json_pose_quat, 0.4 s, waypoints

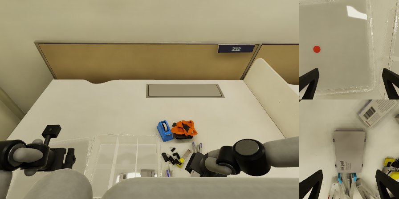R 248 -127 76, 0 0 -100, 56 83 0, 75. L 287 383 118, 35 4 -94, 7 -100 -1, 89. Base. Camera 65 60 653, 71 0 -70, 0 -100 0
{"right": {"position": [0.248, -0.127, 0.076], "rotation": [0.000, -0.295, -0.955, 0.000], "gripper": 0.075}, "left": {"position": [0.287, 0.383, 0.118], "rotation": [0.012, -0.984, -0.035, -0.176], "gripper": 0.089}, "base": [0.000, 0.000, 0.000]}

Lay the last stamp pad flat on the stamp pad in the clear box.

{"right": {"position": [0.247, -0.127, 0.015], "rotation": [0.003, -0.299, -0.954, 0.002], "gripper": 0.076}, "left": {"position": [0.287, 0.384, 0.118], "rotation": [0.012, -0.984, -0.034, -0.176]}}
